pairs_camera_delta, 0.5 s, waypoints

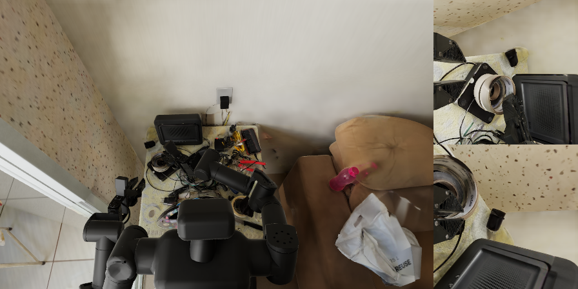R -262 51 1360, -61 -16 77, 64 -67 37, 9. L -364 171 1251, 14 -41 90, 99 15 -8, 26. Camera 1302, 0 -48 -87

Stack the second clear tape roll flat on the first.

R: position x=+1 y=+2 z=+6 rotation rx=+0.1 ry=+0.2 rz=-0.1 grip=-9 | L: position x=+0 y=+0 z=+0 rotation rx=+0.0 ry=+0.0 rz=-0.1 grip=+1
